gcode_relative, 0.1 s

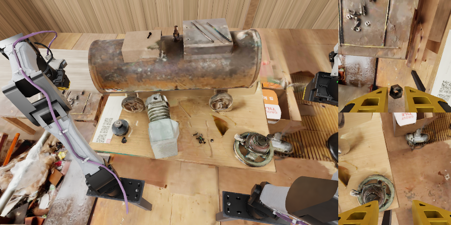R 254 -350 297, 43 -10 -90, -20 -98 1, 29. L 348 547 157, 19 2 -98, 21 -98 2, 12. Camera -90 -20 694, 54 14 -83, 14 -99 -7

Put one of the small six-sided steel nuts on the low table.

T1 G91 G1 X0.0 Y0.0 Z0.0 A0.0 B0.0 C0.0 S29.0
T2 G91 G1 X6.2 Y5.5 Z-12.4 A0.2 B-0.1 C-0.3 S7.8
